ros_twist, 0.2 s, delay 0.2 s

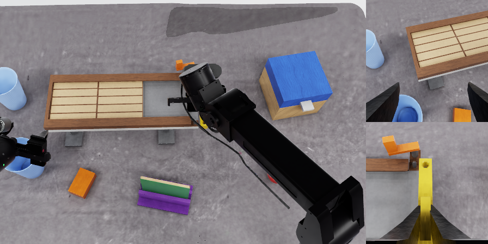R 427 -117 162, 64 -1 -77, -2 -100 0, 10. L 311 262 233, 73 -22 -64, -28 -96 0, 72. Camera -13 -14 928, 43 -6 -90, -6 -100 4

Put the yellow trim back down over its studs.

right_twist: {linear: {x: 0.059, y: 0.053, z: -0.032}, angular: {x: 0.01, y: 0.00, z: 0.00}}
right_gripper: {position: 0.000}
left_twist: {linear: {x: 0.000, y: 0.000, z: 0.000}, angular: {x: 0.00, y: 0.00, z: 0.00}}
left_gripper: {position: 0.072}
